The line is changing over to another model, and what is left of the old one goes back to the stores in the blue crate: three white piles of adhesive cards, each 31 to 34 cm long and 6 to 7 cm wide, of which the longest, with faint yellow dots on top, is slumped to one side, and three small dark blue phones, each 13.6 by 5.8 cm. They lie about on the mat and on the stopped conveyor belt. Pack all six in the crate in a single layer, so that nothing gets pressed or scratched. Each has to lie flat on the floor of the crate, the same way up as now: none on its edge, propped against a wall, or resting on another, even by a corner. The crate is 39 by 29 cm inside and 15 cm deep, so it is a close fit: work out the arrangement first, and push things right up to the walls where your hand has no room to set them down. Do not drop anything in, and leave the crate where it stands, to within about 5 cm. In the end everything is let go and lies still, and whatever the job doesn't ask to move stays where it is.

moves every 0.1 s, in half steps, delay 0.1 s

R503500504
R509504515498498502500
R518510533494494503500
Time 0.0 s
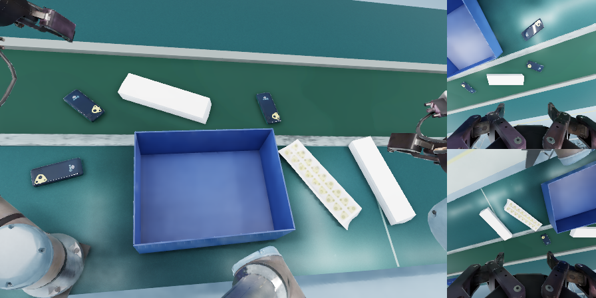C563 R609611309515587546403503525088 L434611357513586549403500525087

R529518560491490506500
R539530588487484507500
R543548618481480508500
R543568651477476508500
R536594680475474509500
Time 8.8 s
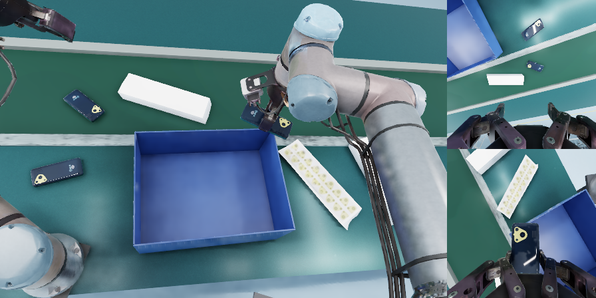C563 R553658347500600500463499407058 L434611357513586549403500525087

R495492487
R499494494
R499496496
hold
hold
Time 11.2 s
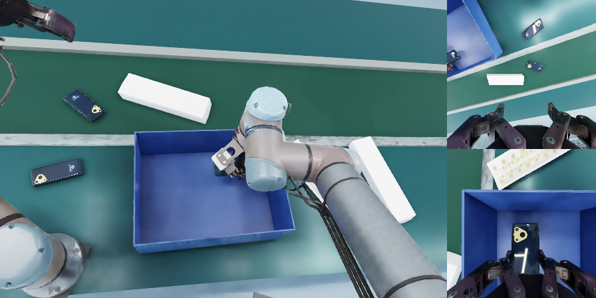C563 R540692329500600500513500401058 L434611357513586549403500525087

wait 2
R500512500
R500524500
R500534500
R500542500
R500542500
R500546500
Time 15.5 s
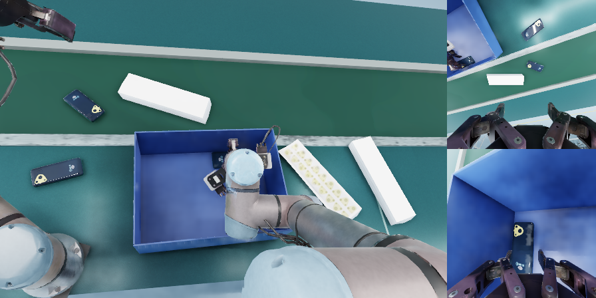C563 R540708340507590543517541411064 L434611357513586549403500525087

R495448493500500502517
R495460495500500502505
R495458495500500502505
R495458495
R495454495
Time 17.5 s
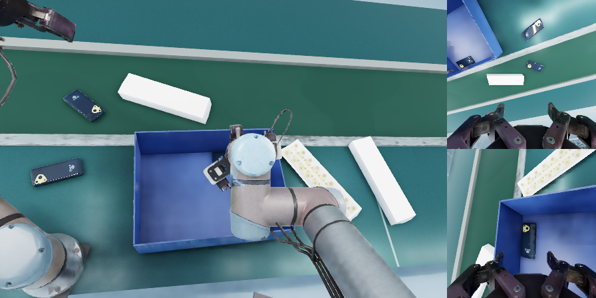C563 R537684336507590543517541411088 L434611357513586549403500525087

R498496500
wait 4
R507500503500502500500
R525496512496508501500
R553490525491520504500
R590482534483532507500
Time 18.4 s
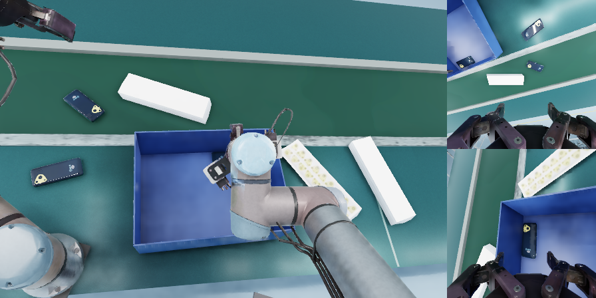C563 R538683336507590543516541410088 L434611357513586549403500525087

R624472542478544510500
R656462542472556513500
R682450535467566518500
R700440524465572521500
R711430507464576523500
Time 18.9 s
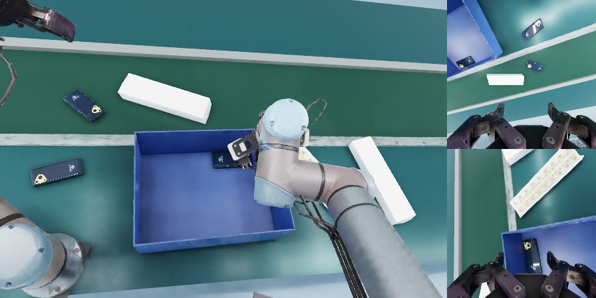C563 R556678342510595530492531405088 L434611357513586549403500525087

R710422489466578525500
R702418472466576525500
R683418457470572524500
R660424452473564521500
R629434451479554518500
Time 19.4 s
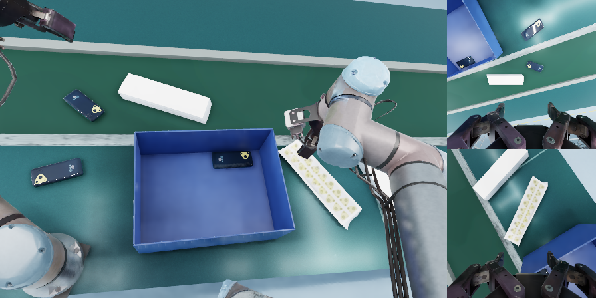C563 R589666340505600507450509414088 L434611357513586549403500525087

R592450460485540515500
R560466472490526510500
R534480484493516507500
R517490491497508505500
R507496497
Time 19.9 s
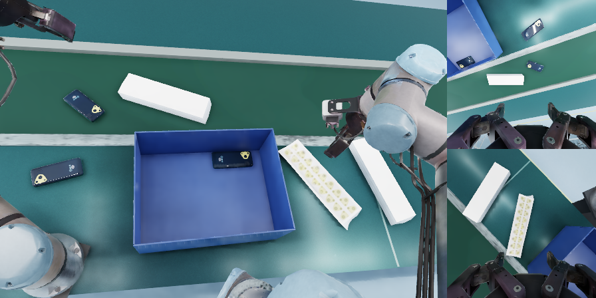C563 R600660336500600501437501423088 L434611357513586549403500525087

R504500497
hold
hold
hold
hold
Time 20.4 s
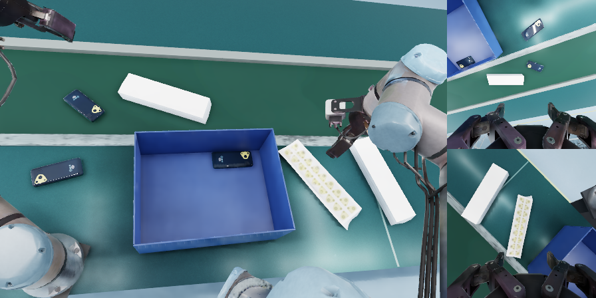C563 R601659335499600500435500424088 L434611357513586549403500525087

R520510507500504500500
R570538524500516498500
R646580542500532498500
R731628548500550498500
R705614539500544498500
R753650524500554500500
R691614511500542500500
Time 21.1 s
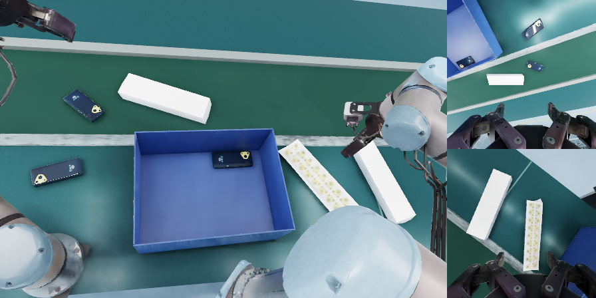C563 R622671340500600500424500435088 L434611357513586549403500525087

R730648491500550500500
R675614488500538500500
R702640470500544500500
R701646456500544500500
R658618462500536498500
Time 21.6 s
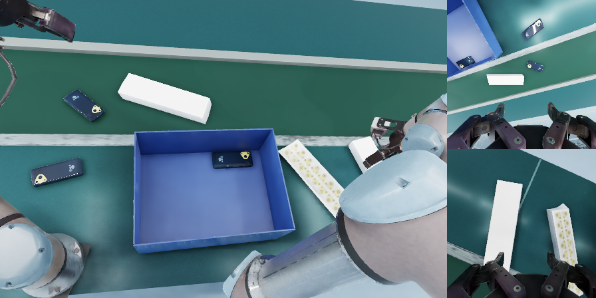C563 R656693339499600500410499456088 L434611357513586549403500525087

R629598464502530498500
R581564475502520498500
R550538483500512500500
R527520491500506500500
R513510495
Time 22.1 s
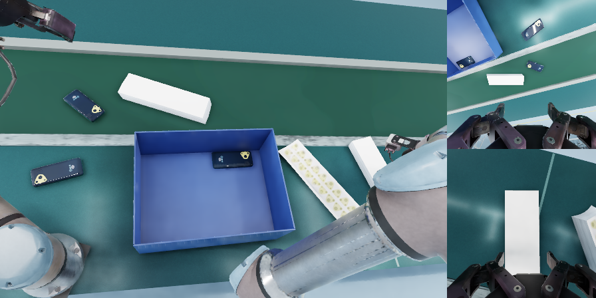C563 R671705335500600500405500468088 L434611357513586549403500525087

R506504499
hold
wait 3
R498508500
R498518500
R498528500
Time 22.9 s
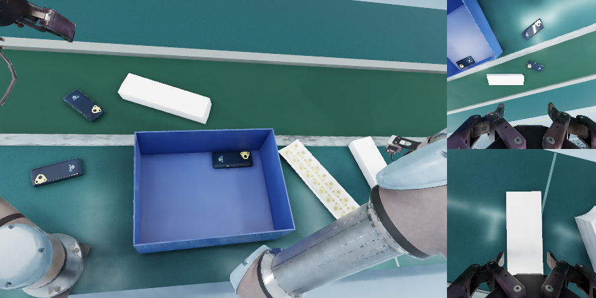C563 R673706335500600500405500469088 L434611357513586549403500525087

R496536501500498500500
R496530501
R494530501
R494528499
R494526499
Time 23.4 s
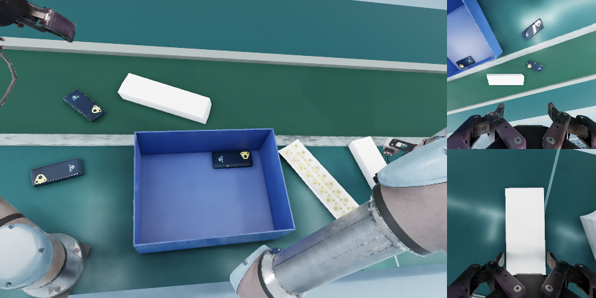C563 R672710335500600500405500468088 L434611357513586549403500525087

R496526499
R496526499
R496520499
R496512499500498500460
R496506499500498500460
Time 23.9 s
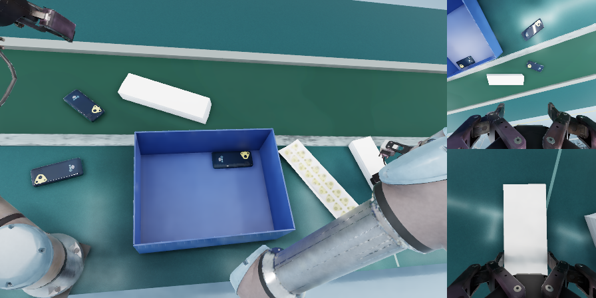C563 R672713335500600500405500468088 L434611357513586549403500525087

R496498501500498500460
R498492500
R498484500498498500460
R496476499498498502460
R498468500498498500460
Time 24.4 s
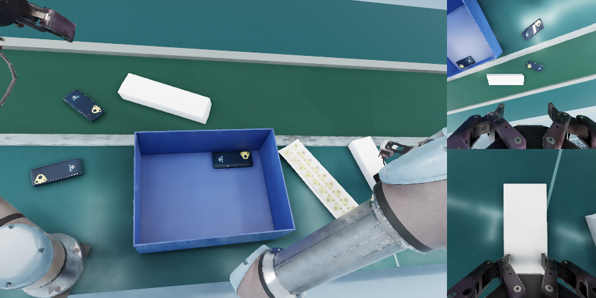C563 R672713335500600500405500467061 L434611357513586549403500525087

R498462500500500500460
R500470500500500500460
R498478500
R500486500
R500490500
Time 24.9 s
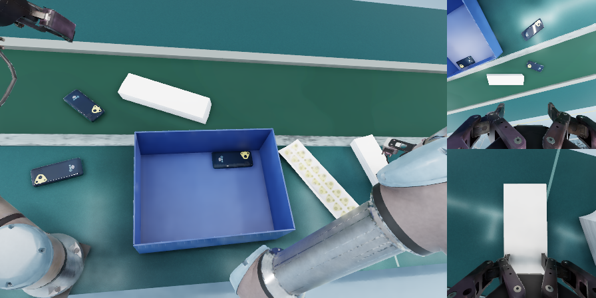C563 R672709335499600500406499467061 L434611357513586549403500525087

R500494500
R500494500
hold
hold
hold
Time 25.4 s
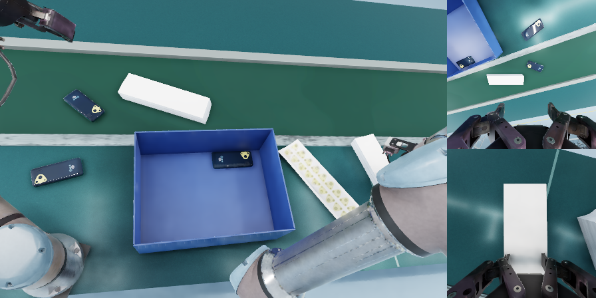C563 R672708335499600500406499467061 L434611357513586549403500525087

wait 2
R485494509500496500490
R448474528500488500490
R386442554500474500490
R309406577500458500490
R327418565500462500490
R265392571500450500490
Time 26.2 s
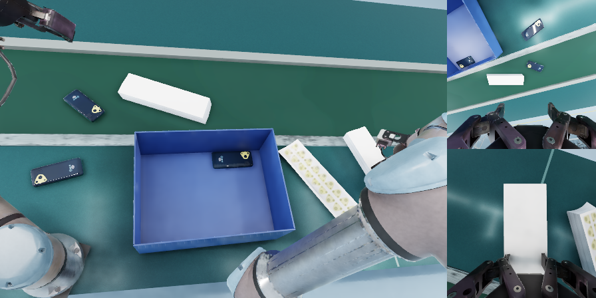C563 R661702340500600500409500459061 L434611357513586549403500525087

R318420548500460500490
R250394545500448500490
R304418529500458500490
R232390516500444500490
R289416505498456500490
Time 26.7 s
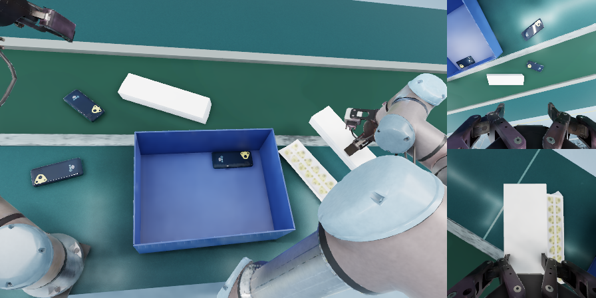C563 R629687349500600500421500438061 L434611357513586549403500525087

R221392479498440500490
R284418475498454500490
R225398442500438500490
R289422448500452500490
R241406408500440500490
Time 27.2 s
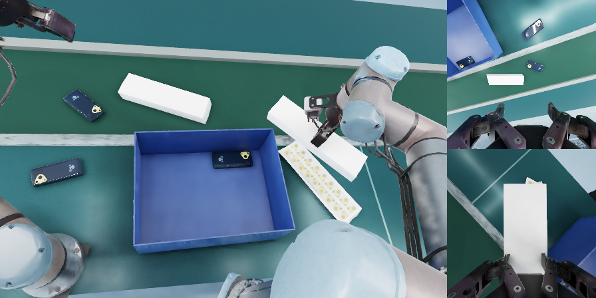C563 R593672347500600500441500419061 L434611357513586549403500525087

R304430423500454500490
R268420383498442500490
R327440402498456500490
R304432366498446500490
R303432340500440500490
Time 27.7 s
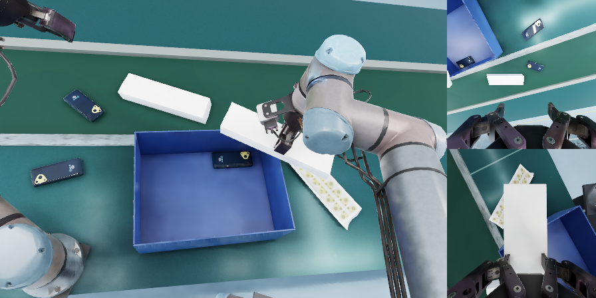C563 R560660334500600500465500406061 L434611357513586549403500525087

R343446367500452500490
R353450355500450500490
R379458366500456500490
R405468386500464500490
R436480418498474500490
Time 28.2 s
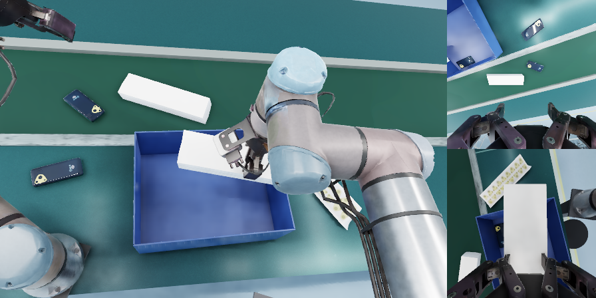C563 R534651312500600500492500400061 L434611357513586549403500525087

R462490448498484500490
R480496471498492500490
R491500485
R497502493
R497502496
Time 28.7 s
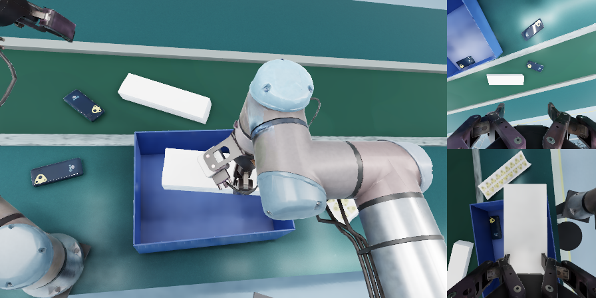C563 R530649306499600500499500400061 L434611357513586549403500525087

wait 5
R499514504
R497548515500498500490
R490600524502494500490
R485656529502488500490
R482706524502484500490
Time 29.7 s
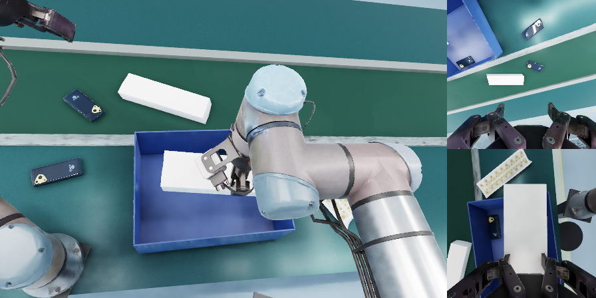C563 R529657307499600499500499400061 L434611357513586549403500525087

R481738510500482500490
R481748487500482500490
R486738468500482500490
R488704456500484500490
R492654457500488500490
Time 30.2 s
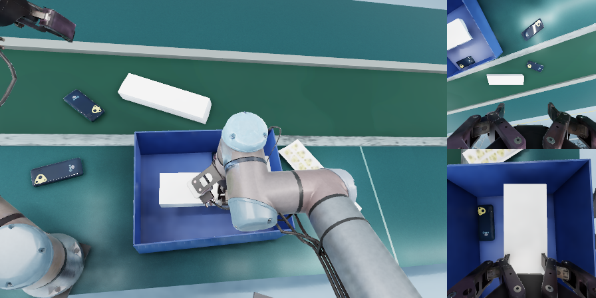C563 R526692307499600499509499400061 L434611357513586549403500525087

R496600466500492500490
R498558478
R500530488
R499514494
R500506498
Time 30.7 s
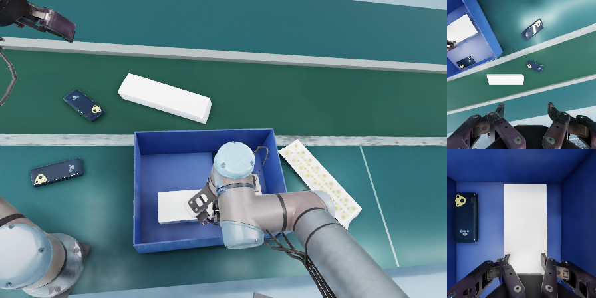C563 R525704303500600499512499401061 L434611357513586549403500525087

hold
hold
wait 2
R501504496
R502512491
R504518487
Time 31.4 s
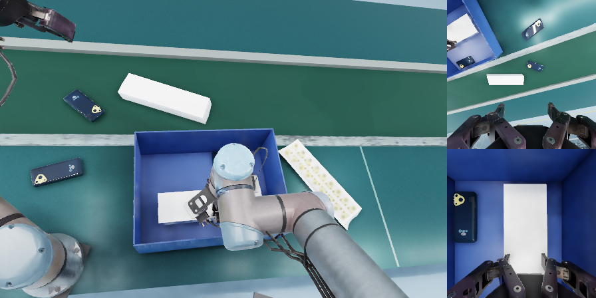C563 R525705303499600499513499401061 L434611357513586549403500525087

R503522483
R503524483
R503526481
R503526485
R502526489
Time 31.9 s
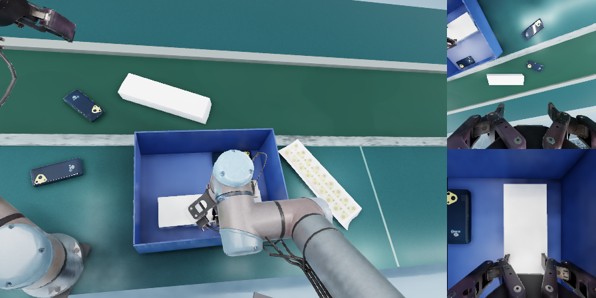C563 R526708300499600499513500401061 L434611357513586549403500525087

R501522494
R502518498
R502512500500500500514
R500508500500500500510
R500502500487500498510
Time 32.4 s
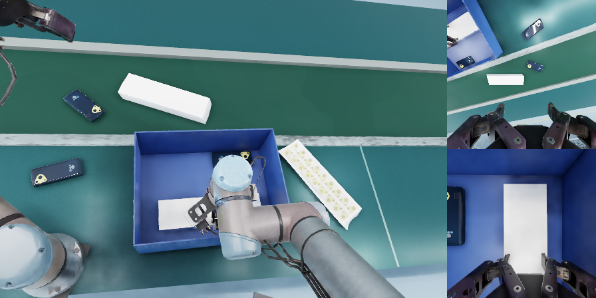C563 R526711299499600500513500401061 L434611357513586549403500525087

R502500500475500497510
R502494489464500494506
R504488479456500494500
R505486473458500494500
R504486469462500495500
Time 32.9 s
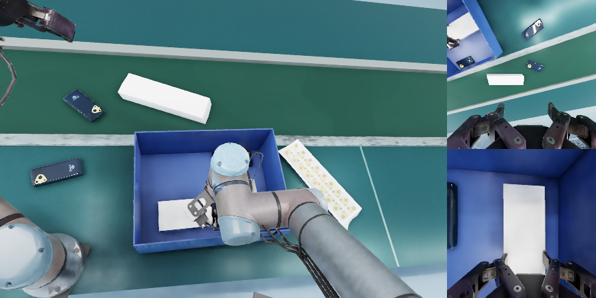C563 R526711298501599487513487402071 L434611357513586549403500525087

R504486467467500496500
R504488467471500495500
R504488467473500497500
R504488469473500497500
R504488469473500497500
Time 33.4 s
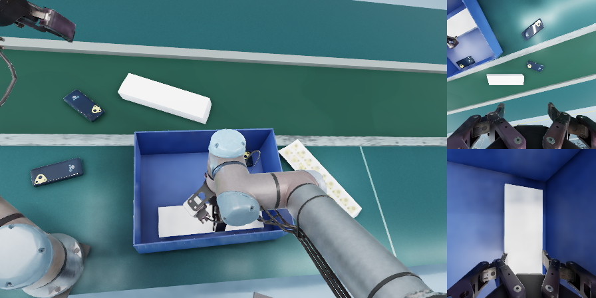C563 R527709293504595470512470406071 L434611357513586549403500525087

R504488469473500497500
R505492473479500498479
R503494475486502499479
R503496481491502498479
R502498487
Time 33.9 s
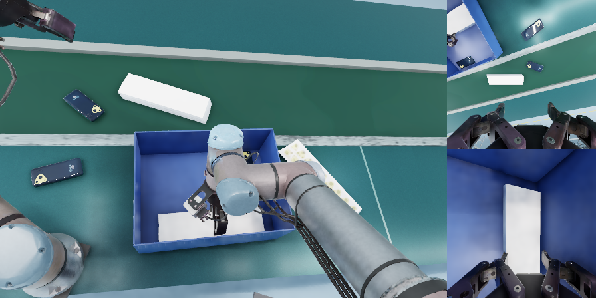C563 R527708288505591458512458410056 L434611357513586549403500525087

R502494498498500498494
R501490506
R500484512500500500538
R499478518500500500538
R498474521500500500538
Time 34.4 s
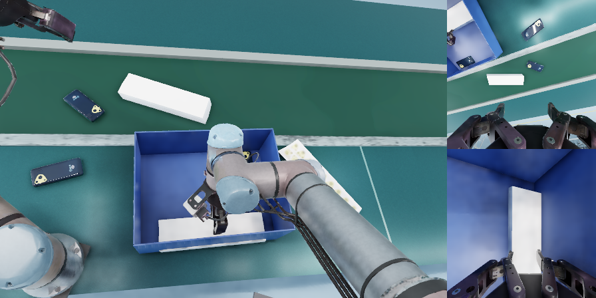C563 R527707288505590457512457410050 L434611357513586549403500525087

R498470523500500500537
R498468523500500500523
R498466523500500500508
R499474518
R499482514
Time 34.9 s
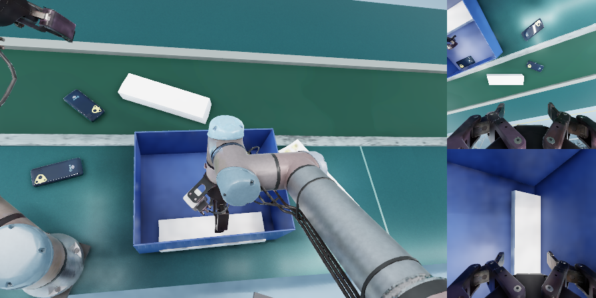C563 R527703291505590457512457410088 L434611357513586549403500525087

R500488508
R501494506
R501496504
hold
hold
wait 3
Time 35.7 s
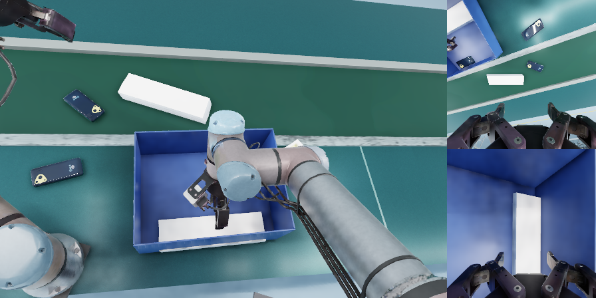C563 R527701293505590457512457410087 L434611357513586549403500525087

hold
R510492508504504501500
R539470533514516501500
R581438564527534501500
R631404589541552500500
R678372601552566496500
R651394579542556496500
R673382567548560493500
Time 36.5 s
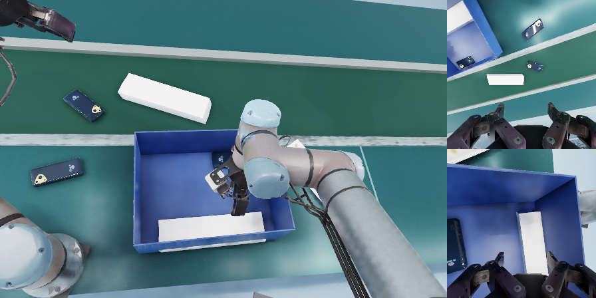C563 R543689305497597474491474404087 L434611357513586549403500525087

R680380550547560489500
R677380534544558488500
R650400521537550489500
R605430509525534491500
R564458502515522495500
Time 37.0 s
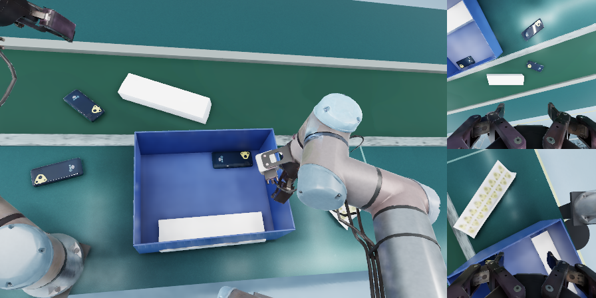C563 R568672311498600496463496407087 L434611357513586549403500525087

R533478500507512497500
R514490499504506497500
R506498499
hold
hold
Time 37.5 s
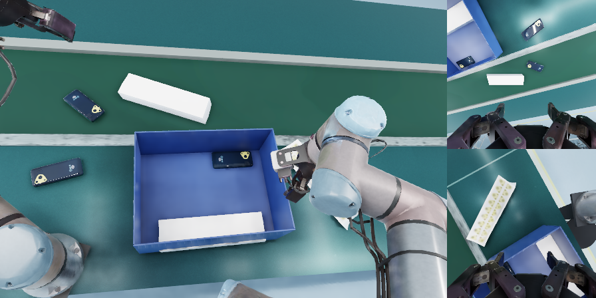C563 R572669311500600500458500409087 L434611357513586549403500525087

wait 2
R517512513500504502500
R561544545500520502500
R627594580500540502500
R692646602500560500500
R669630586500552500500
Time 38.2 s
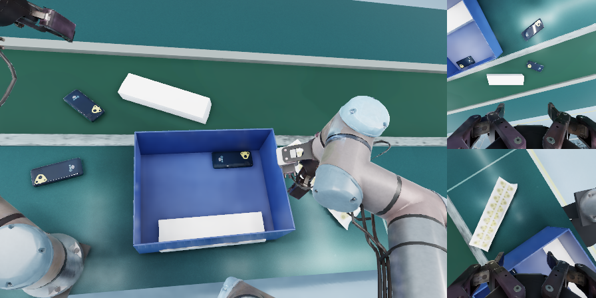C563 R578674316500600500452500412087 L434611357513586549403500525087

R695656575500560500500
R693660553500560500500
R651628535500546500500
R626608521500538500500
R579570510500524500500
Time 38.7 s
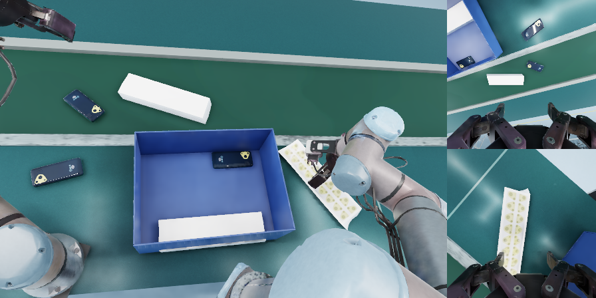C563 R608698327500600500427500432087 L434611357513586549403500525087

R548544505500514500500
R527524503500508500500
R513512502
R506506501
R502504500
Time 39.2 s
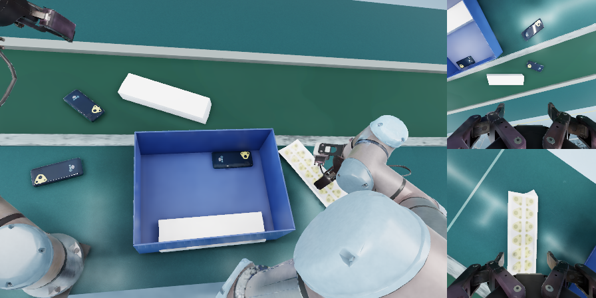C563 R614703328500600500423500437087 L434611357513586549403500525087

hold
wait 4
R500510500500500500493
R500522500500500500493
R500534500500500500493
R500542500
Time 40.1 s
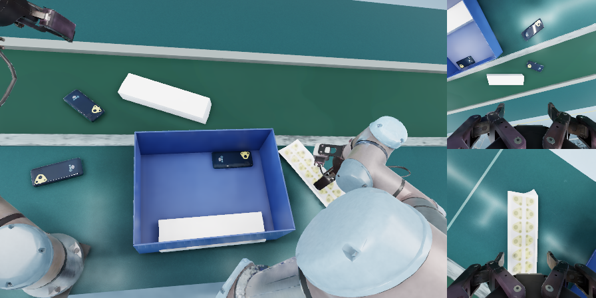C563 R614704328500600500422500437084 L434611357513586549403500525087

R500546500
R500546500
R500536500
R500534502
R500532502
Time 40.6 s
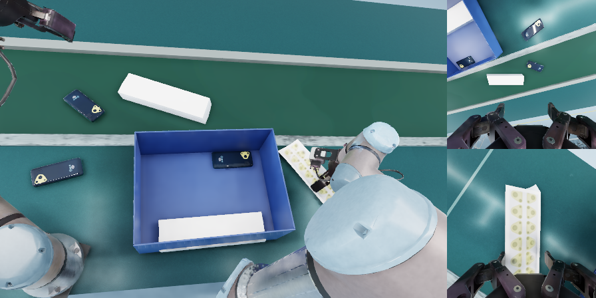C563 R614711328500600500422500437080 L434611357513586549403500525087

R500532502
R500524500
R500522500
R500520500
R500516500
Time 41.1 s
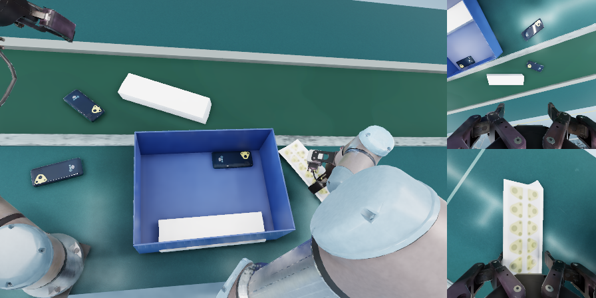C563 R614715328500600500422500437080 L434611357513586549403500525087

R500510500500500500460
R500504500500500500460
R500500500500500500460
R500496500
R500488500500500500460
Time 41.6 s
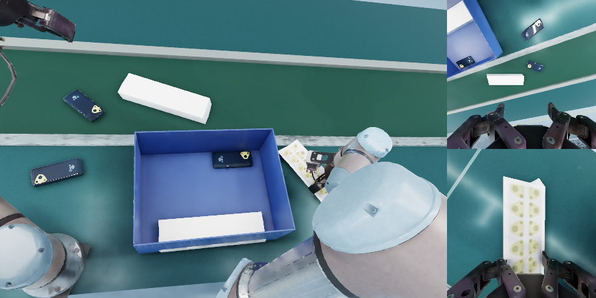C563 R614716328500600500422500437061 L434611357513586549403500525087

R498484500498500502460
R500476500500500500460
R500470502500500500460
R503466504500500500460
R503464504
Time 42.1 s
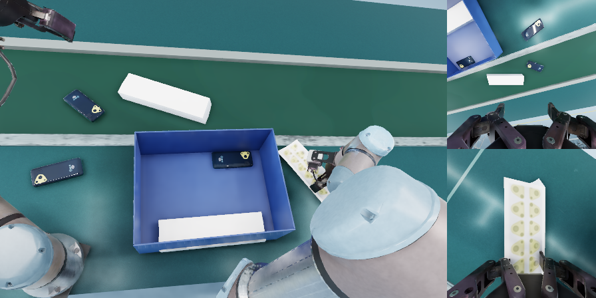C563 R614714327500600500422499437055 L434611357513586549403500525087

R503472504
R501478504
R500486502
R500490502
R500494502
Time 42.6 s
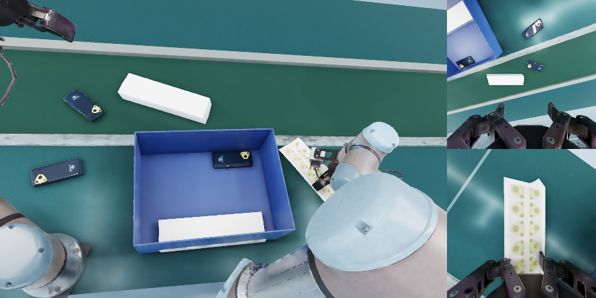C563 R614711327499600499422499437055 L434611357513586549403500525087

R500496502
R500496502
R500498502
hold
hold
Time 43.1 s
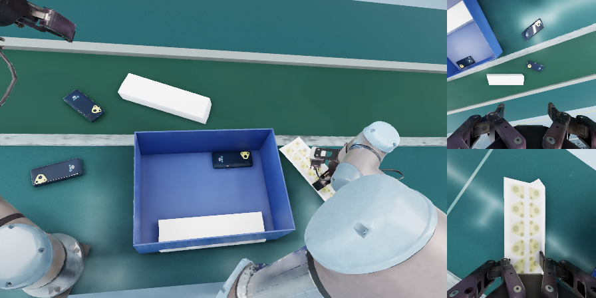C563 R614710328500600500422499437055 L434611357513586549403500525087

R498498502
R494492509500504500490
R483480519500508500490
R471466530500512500490
R457450543500518500490
R441434552500522500490
R424418561500528500490
R407402566500532500490
